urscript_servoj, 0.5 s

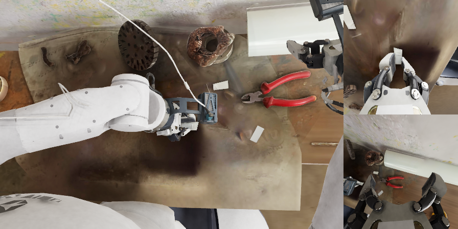R joints -95 -80 116 -118 -60 -33 72, 447 -330 241, 76 24 -60, 29 -96 -1, 126. L joints 48 -80 -3 -74 51 -19 -51, 315 -45 23, 1 -30 -95, -100 -5 1, 14. Camera 150 -199 850, 22 22 -95, 5 -97 -22
servoj([-1.6530, -1.3909, 2.0291, -2.0633, -1.0421, -0.5682, 1.2603]) # right
rq_move(0) # right
servoj([0.8453, -1.3879, -0.0537, -1.2889, 0.8916, -0.3382, -0.8968]) # left
rq_move(226) # left

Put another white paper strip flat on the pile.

servoj([-1.6131, -1.2136, 1.9109, -1.9286, -0.8597, -0.6721, 1.3351]) # right
rq_move(145) # right
servoj([0.8242, -1.3568, -0.0734, -1.3691, 0.8560, -0.3275, -0.9573]) # left
rq_move(174) # left
